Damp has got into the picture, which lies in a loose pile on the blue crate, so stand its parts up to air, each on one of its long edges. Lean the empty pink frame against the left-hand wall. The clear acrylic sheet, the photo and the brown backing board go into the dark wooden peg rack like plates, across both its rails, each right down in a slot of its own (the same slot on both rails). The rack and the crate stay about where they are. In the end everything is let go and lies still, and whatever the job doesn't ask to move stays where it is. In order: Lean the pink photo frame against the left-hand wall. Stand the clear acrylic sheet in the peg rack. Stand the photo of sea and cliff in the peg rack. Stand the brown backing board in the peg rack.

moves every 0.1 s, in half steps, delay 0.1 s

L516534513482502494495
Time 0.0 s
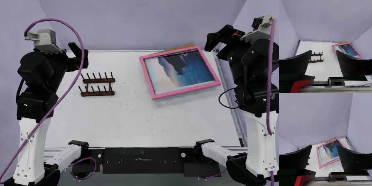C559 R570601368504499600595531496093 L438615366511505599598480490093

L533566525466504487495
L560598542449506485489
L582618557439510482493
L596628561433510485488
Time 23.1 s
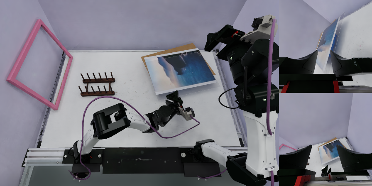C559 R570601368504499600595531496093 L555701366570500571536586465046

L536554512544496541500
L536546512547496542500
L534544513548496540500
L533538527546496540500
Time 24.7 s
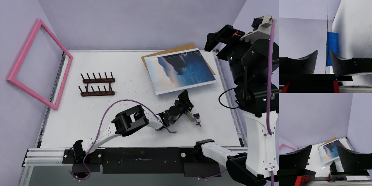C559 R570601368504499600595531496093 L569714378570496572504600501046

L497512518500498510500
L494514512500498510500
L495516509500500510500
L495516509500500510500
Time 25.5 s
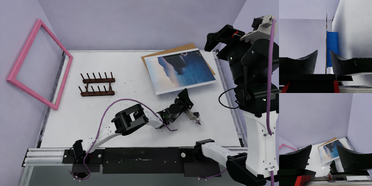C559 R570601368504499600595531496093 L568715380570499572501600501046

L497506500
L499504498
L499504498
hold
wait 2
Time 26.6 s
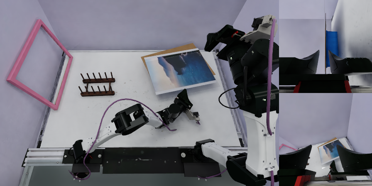C559 R570601368504499600595531496093 L568716381570499572499600501004

hold
L502494499
L502494499
L500494500
L494482499497500503499
L486468499494500508499
L461442506481498508499
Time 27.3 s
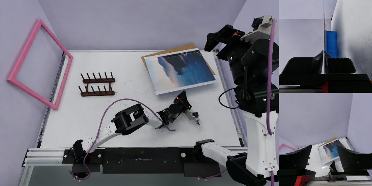C559 R570601368504499600595531496093 L568716380570500572499600501003

L439414517468496508499
L407388535458490503499
L384372551451484494498
L365376559451478488499
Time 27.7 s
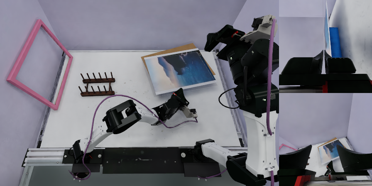C559 R570601368504499600595531496093 L558703382568513572496599486003

L358386557452476485499
L360388544455478480499
L368384531458482477499
L370380524462482472499
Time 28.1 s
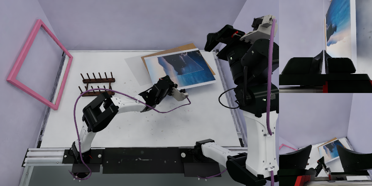C559 R570601368504499600595531496093 L535688393558525577506594465003

L370374521465482469499
L367370518469482466499
L368364515472482463499
L370354511477482462499
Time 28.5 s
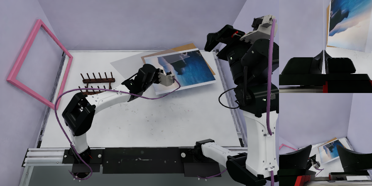C559 R570601368504499600595531496093 L514676398552533579520585451003

L371342507481482458499
L371340500485482456499
L368344494485480456499
L366352485485480456499
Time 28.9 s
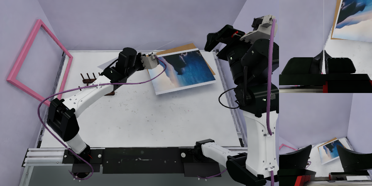C559 R570601368504499600595531496093 L493659402546534582541574446003

L367360479485480456499
L364370469485480456499
L363376462483478454499
L361384453484476451499
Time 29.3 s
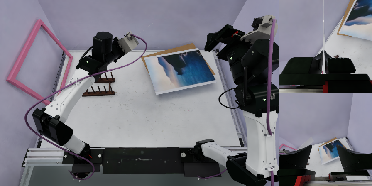C559 R570601368504499600595531496093 L470644403539534585561560448003

L360390449484474451499
L359402444484472449499
L360412442483470447499
L367432441483468447499
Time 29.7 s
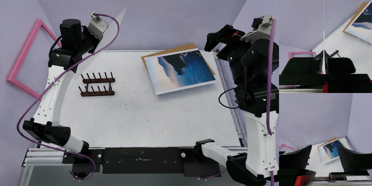C559 R570601368504499600595531496093 L444632400529535589582540458003

L376448443481466448499
L390472450478468448499
L399490458478468448499
L404510467475468448499
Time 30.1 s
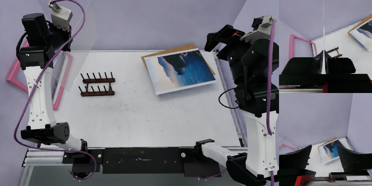C559 R570601368504499600595531496093 L420626394515537591596517477003

L408522472475468448499
L419520473479470452499
L427518474485472456499
L443508477491478464499
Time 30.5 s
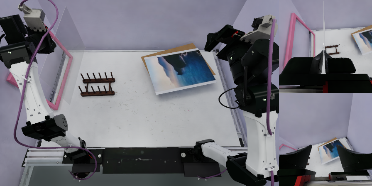C559 R570601368504499600595531496093 L402633391505548587600494498003

L454500481496482470499
L480488488502492480499
L502482493506498488499
L516476495506504492499
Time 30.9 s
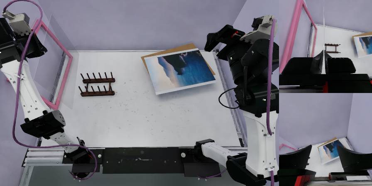C559 R570601368504499600595531496093 L393636389501552585598484509003

L519474495508506494499
L517474496507506496499
L519474498507506496499
L514478499507504496499
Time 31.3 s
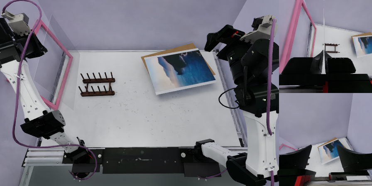C559 R570601368504499600595531496093 L395635388503551586598482507003

L510484500506502498499
L504494499
L502496499
L499496498
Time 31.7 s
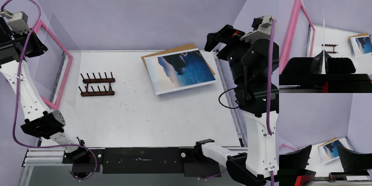C559 R570601368504499600595531496093 L396633389504550587598480506003

L499496498
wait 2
L500496500
L500494497
L500494497
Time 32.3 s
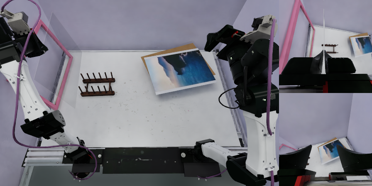C559 R570601368504499600595531496093 L396633389504550587598481506003

L500496497
hold
hold
L497504503
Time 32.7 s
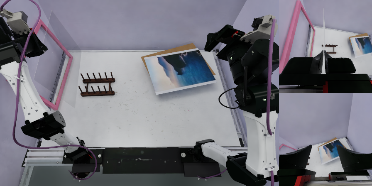C559 R570601368504499600595531496093 L396632388504548587598481506003

L497504503
L503524516494502499499
L508542529492504499499
L511570532489504499499
L512590531490504500499
L504572520
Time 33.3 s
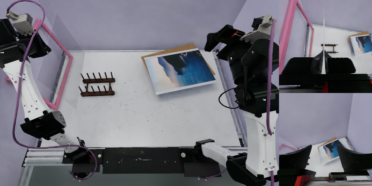C559 R570601368504499600595531496093 L398643392508554584598479504003

L502552512
L500526510512498508499
L502524509512498508499
L502516509511498507499
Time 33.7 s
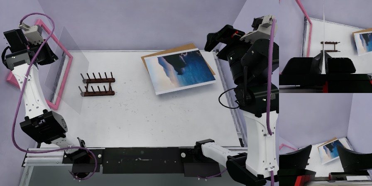C559 R570601368504499600595531496093 L399654392508556583598479505003

L499516511509498505499
L499518511507498505499
L501518507
L501512507
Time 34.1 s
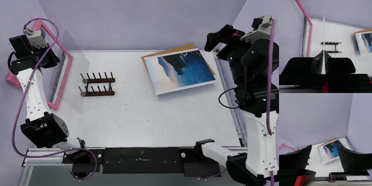C559 R570601368504499600595531496093 L399658393508554584598480504003

L499508506
L501508504
L503510503
L503510503
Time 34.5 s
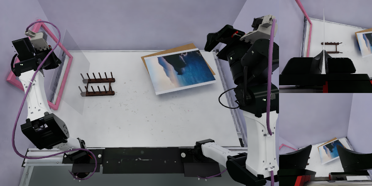C559 R570601368504499600595531496093 L399661393507554584598480504003

L501504502
hold
hold
hold
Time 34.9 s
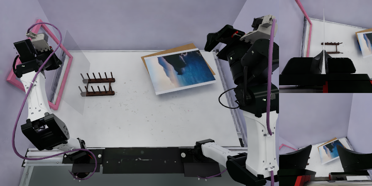C559 R570601368504499600595531496093 L399662393507553585598481504003

hold
hold
hold
hold
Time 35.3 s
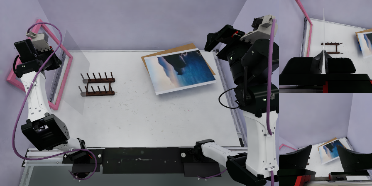C559 R570601368504499600595531496093 L400661393506553585598481504003

hold
hold
hold
L501502502499500498540
L500502500499500498540
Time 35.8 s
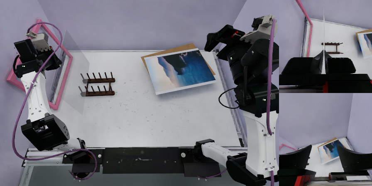C559 R570601368504499600595531496093 L399661393506553585598481505009

L500502500499500498535
L500506497497500500505
L500506497
L500506497
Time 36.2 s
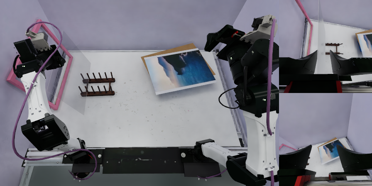C559 R570601368504499600595531496093 L399661394506552585598482505044

L500506497
L500506497
L497484490490500498500
L492462481486500496500
L503412503499502508500
L513386528514508520500
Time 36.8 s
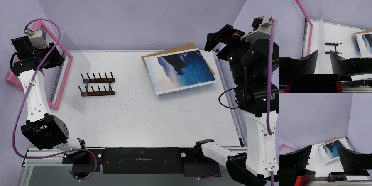C559 R570601368504499600595531496093 L400652393505551586598482505044

L569436534514518527500
L617492536512528531500
L651544530508534532500
L654546527515534534500
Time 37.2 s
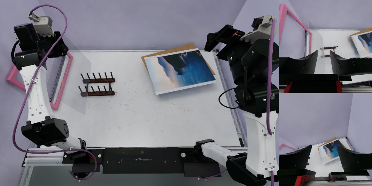C559 R570601368504499600595531496093 L417646397514547587599493488044

L644528527528530537500
L638516530538528537500
L639516528541526534500
L641516527542526533500
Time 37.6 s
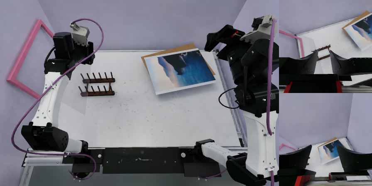C559 R570601368504499600595531496093 L445655398527543586594509466044

L641518524545524530500
L643518520546524527500
L644518512546522525500
L644516509547520523500
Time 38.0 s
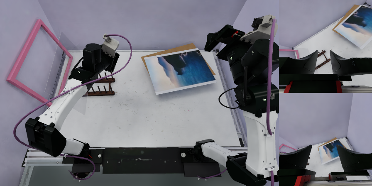C559 R570601368504499600595531496093 L471662396539534586583527452044

L649524505548520520500
L649538500546518522500
L647540491545518520500
L647534484548518518500
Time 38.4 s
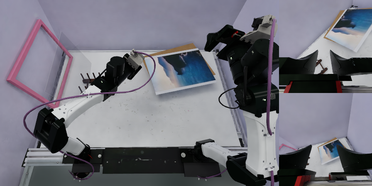C559 R570601368504499600595531496093 L497670392550524583570545445044

L645530475550516514500
L644530468551516512500
L641536460551514512500
L638540457550514511500
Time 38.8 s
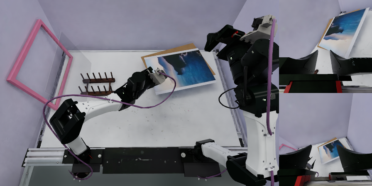C559 R570601368504499600595531496093 L523678384561513578557561446044

L630554453547514510500
L626562452544514510500
L601552462536510507500
L581534473530506502500
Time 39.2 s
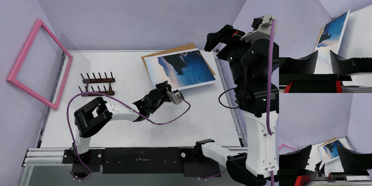C559 R570601368504499600595531496093 L544694374570507571543575450044

L542502491522500495500
L519480508516496492500
L503474513511494491500
L500480516508494494500
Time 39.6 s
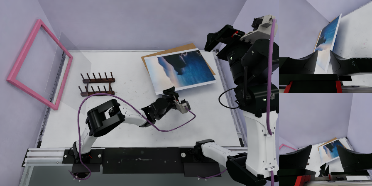C559 R570601368504499600595531496093 L550695371572503570541579455044

L500488513506494495500
L499492511505496496500
L499496511505496496500
L499504508
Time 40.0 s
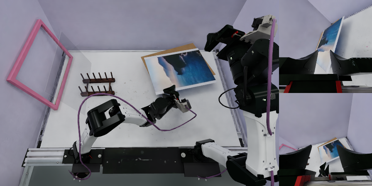C559 R570601368504499600595531496093 L550693372571499571544579457044

L499508506
L501506502
hold
hold
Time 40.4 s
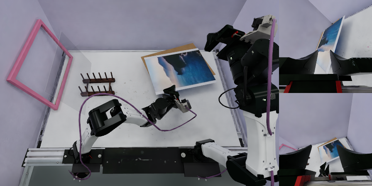C559 R570601368504499600595531496093 L550694373570499571544579458044

hold
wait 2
L510516502508500509500
L518534506516500520500
L530554512527498530500
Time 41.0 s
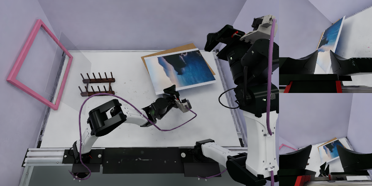C559 R570601368504499600595531496093 L551694373570498571543581460044

L533570515534496539500
L534570513538496541500
L536562509543498543500
L539550507544498541500
